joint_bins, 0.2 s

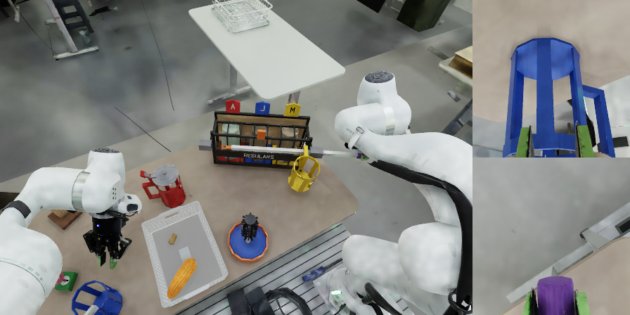R joints -43 -29 16 -142 -8 113 97, 329 -629 181, -14 -22 -97, -85 52 0, 24. L joints -7 4 -17 -115 9 83 14, 378 291 144, -47 38 -80, -64 -77 1, 31. Camera 21 49 943, 53 -27 -80, -45 -89 0

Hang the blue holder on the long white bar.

128 128 128 128 128 128 128 1 129 129 129 128 130 127 129 95
